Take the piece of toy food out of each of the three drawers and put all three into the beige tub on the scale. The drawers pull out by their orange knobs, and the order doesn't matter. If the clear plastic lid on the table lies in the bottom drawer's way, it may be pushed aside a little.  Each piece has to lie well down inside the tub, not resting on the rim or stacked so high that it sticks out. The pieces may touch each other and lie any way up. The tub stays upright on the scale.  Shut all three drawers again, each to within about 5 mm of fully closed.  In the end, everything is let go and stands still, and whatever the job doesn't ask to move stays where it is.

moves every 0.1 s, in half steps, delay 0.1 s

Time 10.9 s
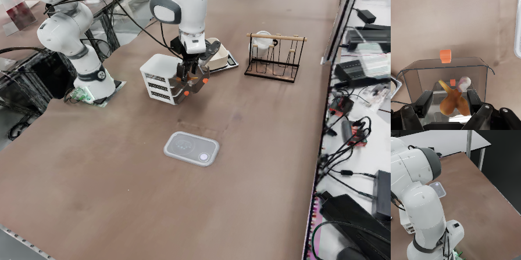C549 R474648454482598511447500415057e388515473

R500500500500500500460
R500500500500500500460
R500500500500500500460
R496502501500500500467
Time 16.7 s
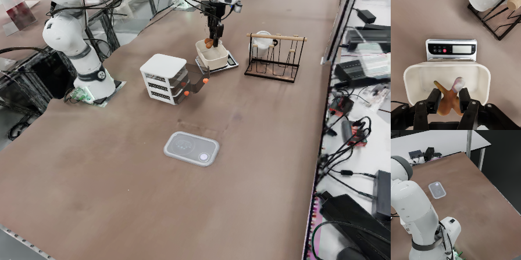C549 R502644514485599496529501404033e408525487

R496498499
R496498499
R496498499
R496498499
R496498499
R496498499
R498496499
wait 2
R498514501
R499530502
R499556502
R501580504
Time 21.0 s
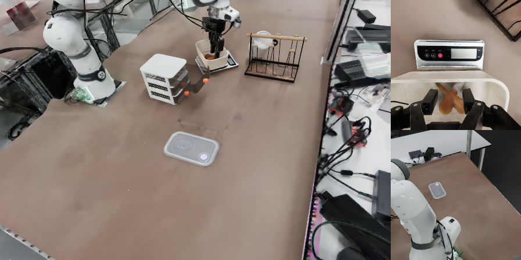C549 R503660514487599495529499404045e413529487

R491336490
R491360467505508509500
R495390443507516511500
R503440398508530514500
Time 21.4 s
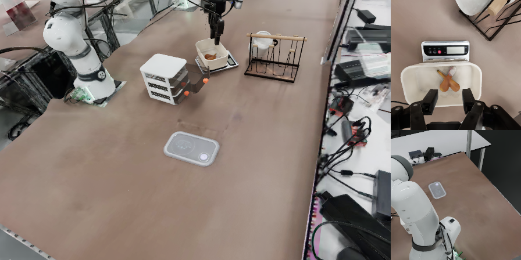C549 R504639511488599493525497403045e406523486

R514476361509540516500
R520500337509548516500
R525510334510552516500
R524518336510554516500
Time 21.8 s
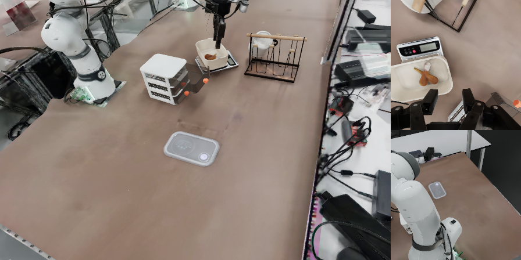C549 R506633488483598497505498400045e405523481

R523520340510556516500
R512528354510554516500
R503532367510552516500
R486538386510548514500
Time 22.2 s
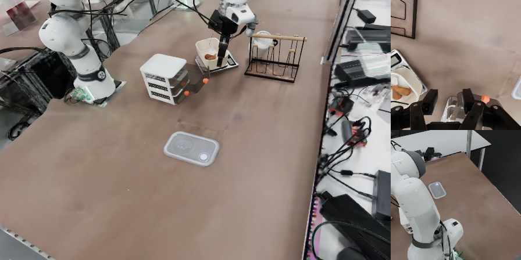C549 R507637460478597504477498403045e410527473

R473540402510546514500
R456532435509540512500
R444522463511532509500
R431510506510520506500
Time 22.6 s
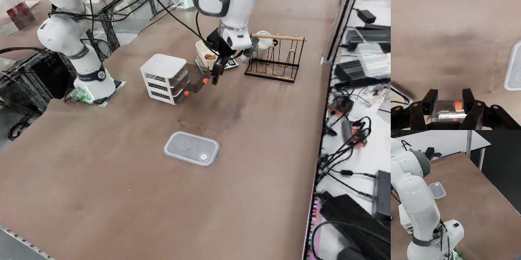C549 R502643442474596510456498410045e412530466

R419500536509512504500
R410494557506506500500
R402492568506504498500
R398490573506502498500
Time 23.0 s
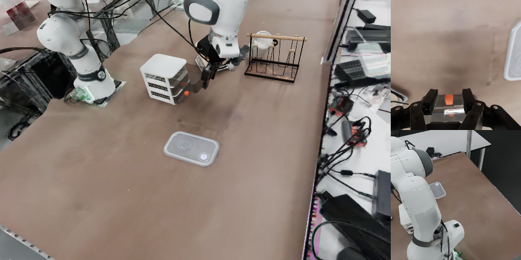C549 R492645442472595513451497413045e408527466

R392492577506502498500
R398492575505502497500
R405492571505502497500
R422492563505502497500
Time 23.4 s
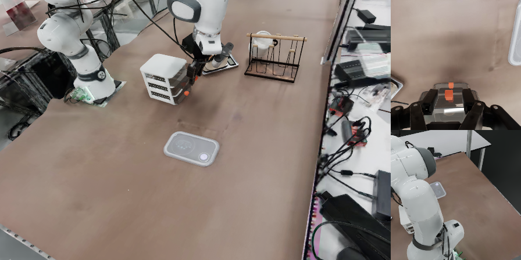C549 R478645450472595513451497413045e398520470

R436492555505502497500
R452492546505502497500
R461492541505502497500
R474492534505502497500
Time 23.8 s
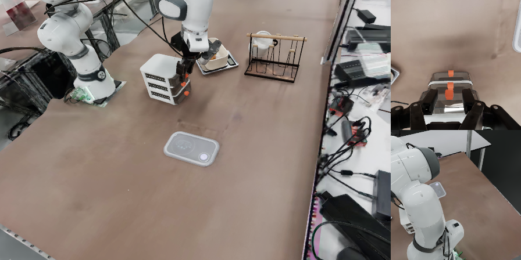C549 R469645455472595513451498413045e390515473

R484494527
R494494522
R497494521
R509500512
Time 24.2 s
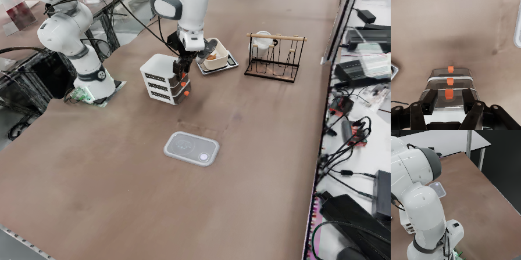C549 R467645456473595513451498413045e387514474

R522506504
R531526498
R538546494
R529564498506502500500
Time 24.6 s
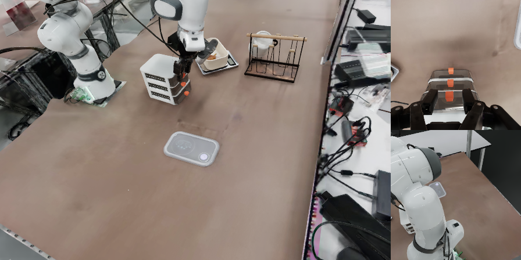C549 R468646456474596513451498413045e388515474

R516574504507502502500
R500562508507502502500
R488546509506502500500
R488524509
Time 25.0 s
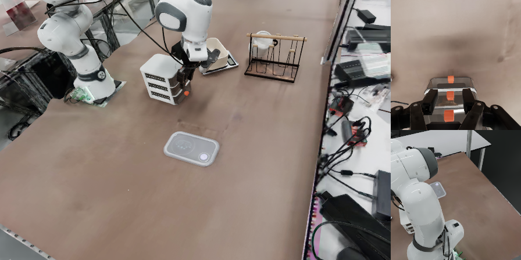C549 R469655456473595513450498413045e394517472

R492510510
R500500508
R502498508
R502496508
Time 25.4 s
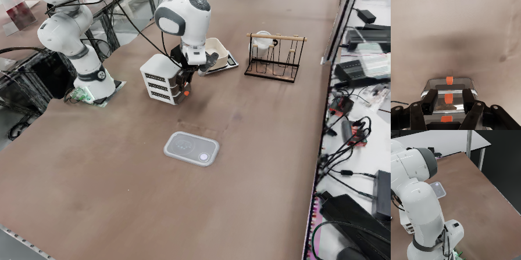C549 R467658456473595513450498413045e395518472

R502496508
R502496508
R502496508
R502496508
R502496506
R502496506
R502498506
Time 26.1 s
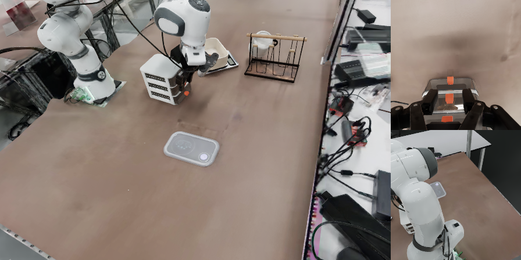C549 R468658456473595515449499414045e395518472

R502498506
R499498504
hold
hold
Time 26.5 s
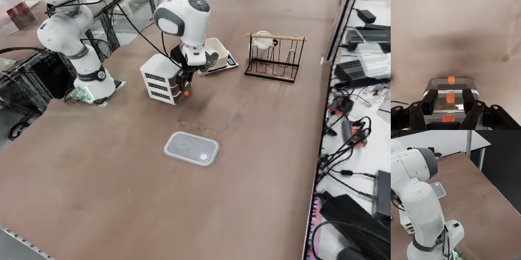C549 R468658457474595516449500414045e394518472

hold
R499498502500498500460
R497500503501498502460
R497500503501498502460
R496500501501498502465
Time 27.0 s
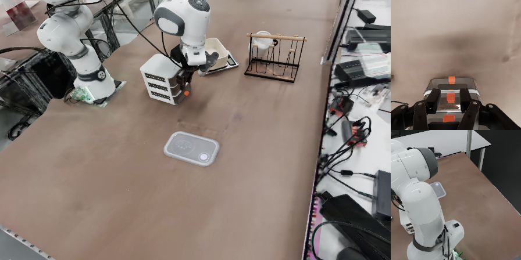C549 R468658457474595516450500414031e394518472

R496500501501498502472
R496500501501500502479
R510504491501500502485
R526508481501500502485
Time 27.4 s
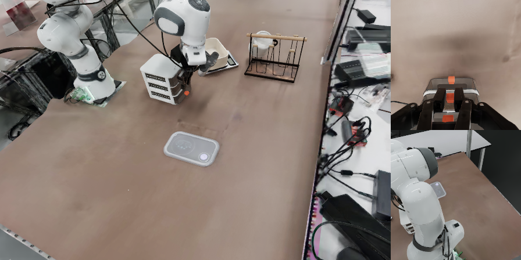C549 R468657457474595516450501414015e395518471

R551508466501500502485
R576510451
R592508442
R599508438
R601506436499496504490
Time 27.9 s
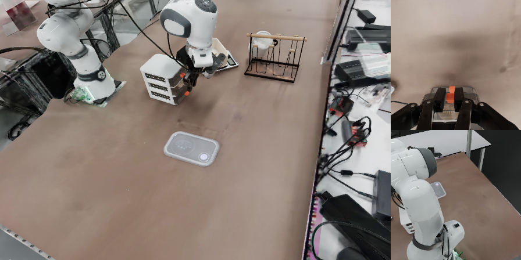C549 R476657452476596516449502414015e399521469

R601506436500496506490
R584506444498496507490
R569506450498496507490
R544506465496498507490
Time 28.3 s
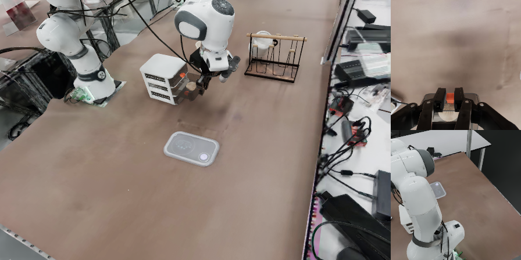C549 R489657445476596517449503414015e407527465

R526504474496498507490
R514504482496496507528
R506504484496496507528
R502488485496496507528
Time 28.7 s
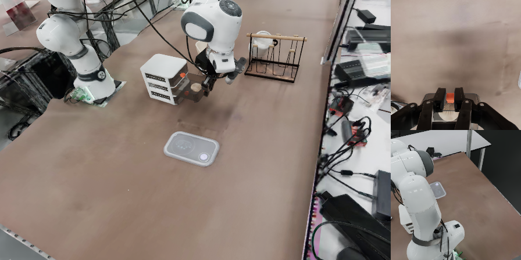C549 R493657443476596518449503414019e410530464

R498472484496498507521
R498446484496498507514
R496422485496498507508
R476422496492498500500
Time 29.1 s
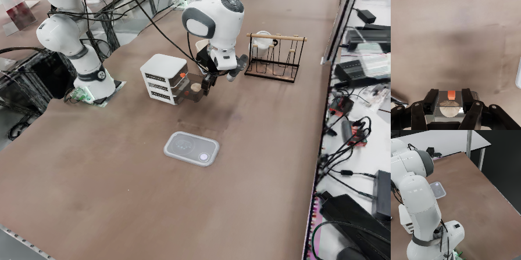C549 R494653442476595518450503414042e409529464

R459434509488498495500
R430470525485500490500
R411500539481500484500
R415534539482500488500
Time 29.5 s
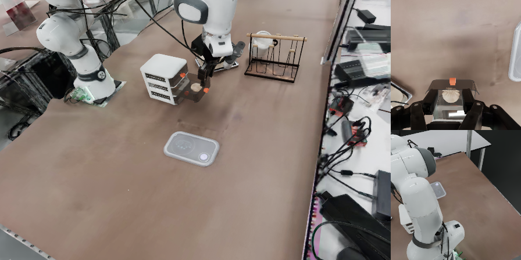C549 R491644444481597516450504413043e402523467

R426552534486500493500
R446554523489502499500
R466550513490502501500
R483534505490502501500
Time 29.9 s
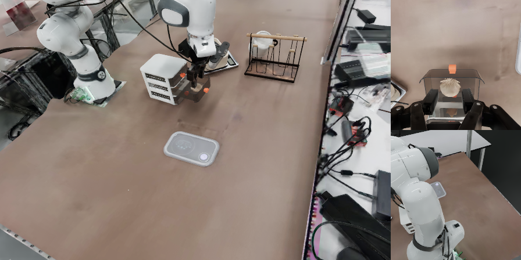C549 R482650450485598513451504413043e394518471

R492518500492502500500
R497508497492502502500
R498502494492502502500
R498502494492502502500
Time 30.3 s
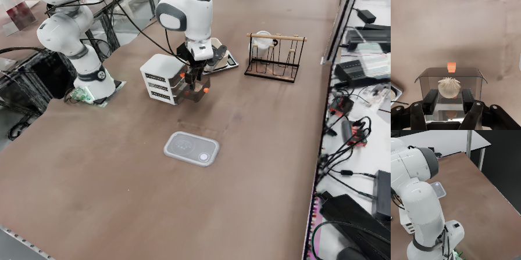C549 R480653450486598512451504413043e394518471

R498502494492502502500
R498502494492502502500
R498502494492502502500
R498502494492502502500
R499502496492502502500
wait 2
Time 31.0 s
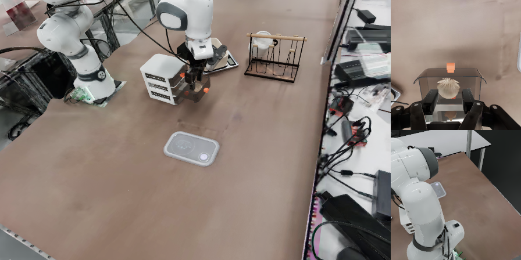C549 R480653450485598510450501413043e394518471

R499502496
R498500494
R498500494
R499508498
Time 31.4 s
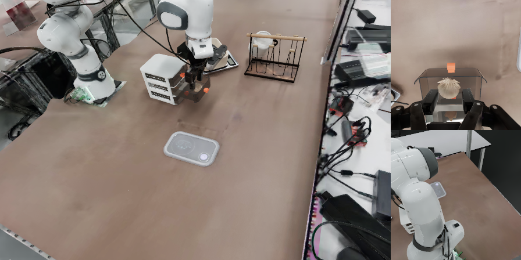C549 R480653450485598509450500413043e394518472

R500516500
R501526502500500500519
R501534502500502500519
R501540502501502502518
R501546504501500502511
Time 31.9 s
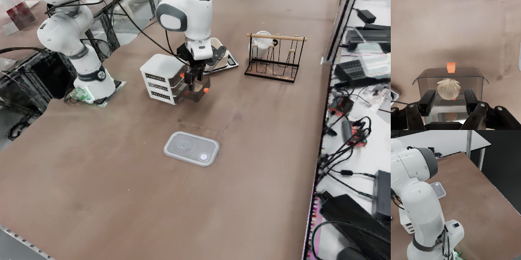C549 R480655451486599509450500414055e395518472

R503546503501500502505
R502544501
R504532499
R504522499
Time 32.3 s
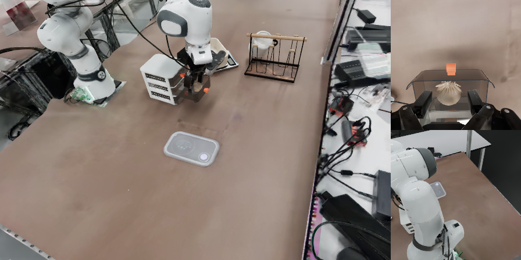C549 R479660452485599509450500414063e397519471

R506514498
R506510498
R506510498
R506510498
R506510498
R506510498
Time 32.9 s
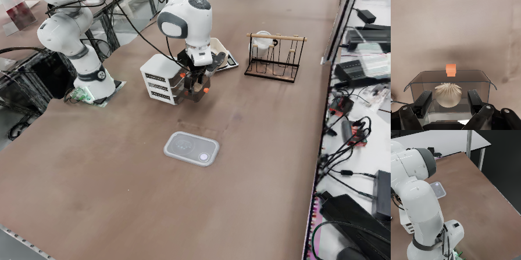C549 R479661452485599509450500414063e398519471

R505508497
R505506497
R507502496
R508498498
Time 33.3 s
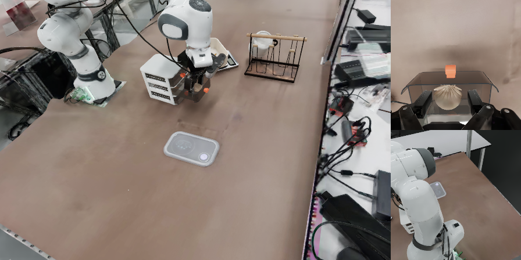C549 R479662452485598509450500414063e398520471

R506498498
R506498498
R504498499
R504498499
R506498498
R504498499
R504498499
R504498499
R503498497500500500460
R503498497500500500460
R504498499500500500460
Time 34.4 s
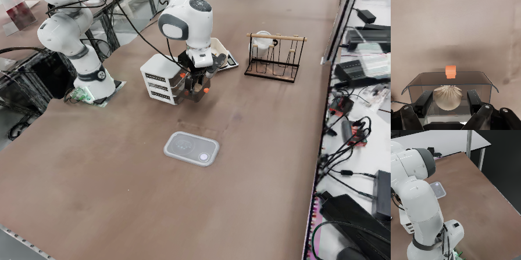C549 R480662451485599509450500414058e399520471

R499502502501500502460
R493506506501500502460
R494506508501500502460
R491492506502500501460
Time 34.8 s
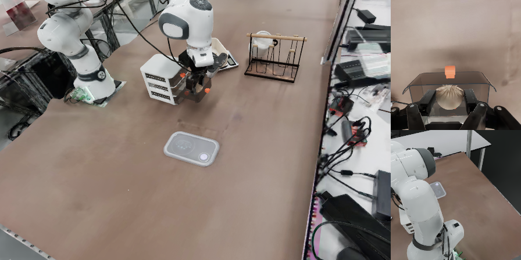C549 R481661451486599508449500414051e398520471

R491476506
R493450504
R493422504
R497380503
R499350502
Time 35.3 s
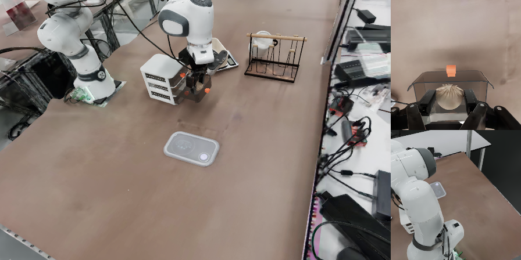C549 R481657450486599508449500414051e396519471

R506350521501506502490
R511364541501514502490
R525402586501532502490
R537434623501548502490
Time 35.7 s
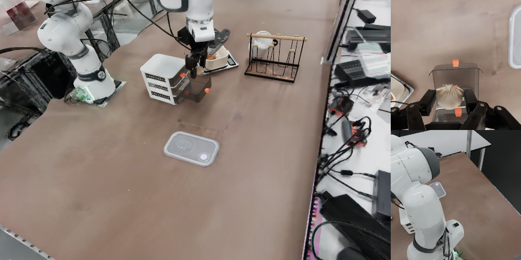C549 R485638452488599508445500416051e389515474

R549458657502558501490
R556468676502564501490
R561472678502568499490
R568478674502572499490
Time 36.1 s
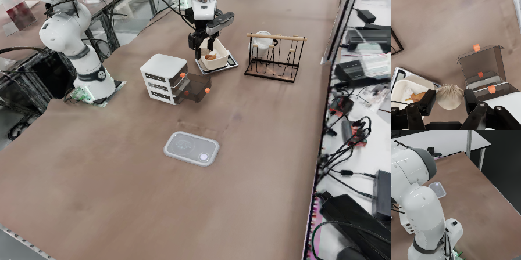C549 R492631474491599509424499435051e388514479

R565506650501568498490
R560532629504562499490
R545564591504542501490
R533586561504524501490
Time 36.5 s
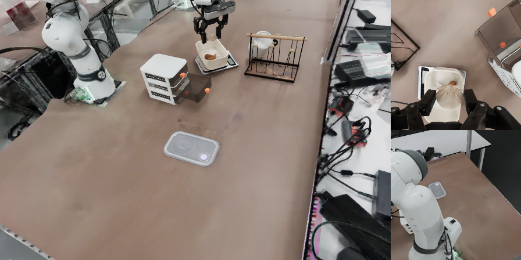C549 R501632497496599509407500463051e392516483

R523578533504512501490
R515562517504506501490
R509532510
R506510509
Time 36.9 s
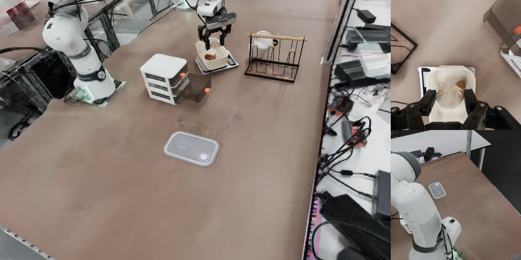C549 R504644502497599510405500470051e399519484

R504496507
R504490507
R502490508
R502492508
R500492508
R500494508
R500494508
R500494506
R500494506
R500494508
R500494508
R500494506
R500508508
R500524508
R500548508
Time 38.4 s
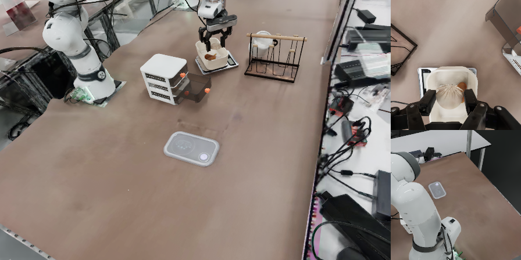C549 R504645502497599510404500471051e401520484

R498568507
R496580507
R496582507
R496566507
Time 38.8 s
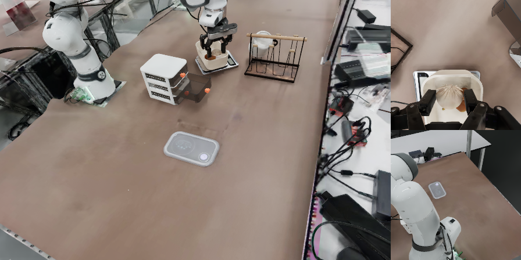C549 R505655502497599510404500471051e405523484

R495550505
R497526505
R497510503
R497500503502498499514
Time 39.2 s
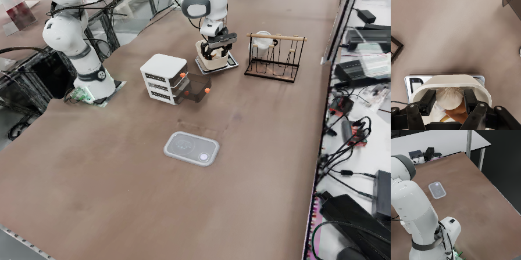C549 R505663502497599511404500472051e409526484

R497496503502498499507
R497496503502498499507
R497496503
R495496503
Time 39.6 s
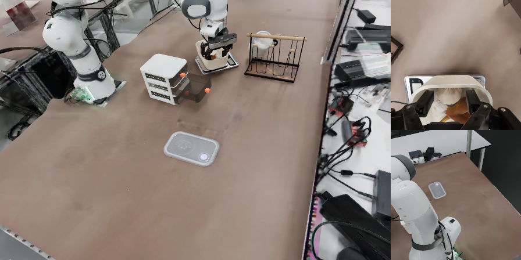C549 R505663502497599511404500472058e410526484

R495496503
R495496503
R495496503
R495496503
R497496503
R496496501
R496496499
R496496499
